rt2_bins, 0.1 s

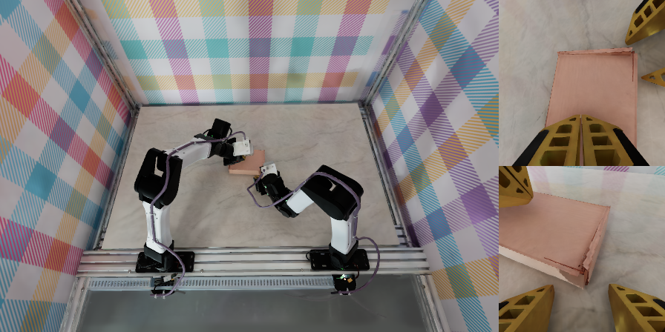R 337 -57 20, 82 27 -50, 31 -95 1, 51. L 407 31 68, 23 -59 -77, -97 -6 -25, 0. Camera -162 0 963, 50 0 -86, -1 -100 -1

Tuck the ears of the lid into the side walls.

0 128 128 128 128 128 128 115 128 128 128 128 128 128 255
